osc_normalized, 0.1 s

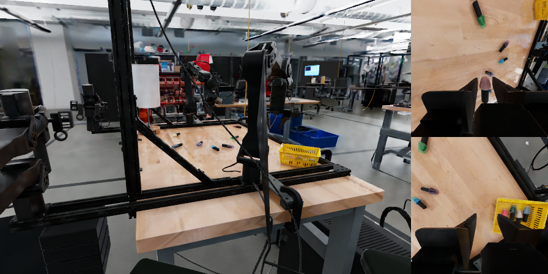R 210 -258 137, 11 18 -98, 80 -59 -2, 37. L 39 128 135, -12 -53 -84, -2 -85 53, 25. Camera -321 -1032 351, 27 92 -27, 96 -28 0

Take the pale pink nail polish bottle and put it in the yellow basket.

[-0.043, 0.089, 0.024, 0.131, -0.069, 0.045, 0.06, 0.061, -0.073, 0.031, -0.169, -0.142, -0.149, 0.99]
